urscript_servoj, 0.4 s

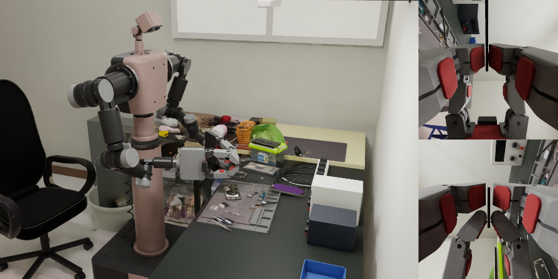R joints -76 84 7 -59 87 -64 38, 515 -95 154, 96 27 1, 1 1 -100, 6. L joints -72 -103 140 -90 -51 -7 -17, 492 -71 155, 74 -67 1, -3 -2 100, 9. Camera 945 -1681 868, -32 88 -34, 94 34 0
servoj([-1.3245, 1.4574, 0.1157, -1.0287, 1.5260, -1.1158, 0.6719]) # right
rq_move(241) # right
servoj([-1.2634, -1.8021, 2.4477, -1.5672, -0.8988, -0.1248, -0.2954]) # left
rq_move(232) # left

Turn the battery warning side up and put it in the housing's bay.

rq_move(236) # right
servoj([-1.2577, -1.8043, 2.4457, -1.5685, -0.8975, -0.1231, -0.2914]) # left
rq_move(225) # left
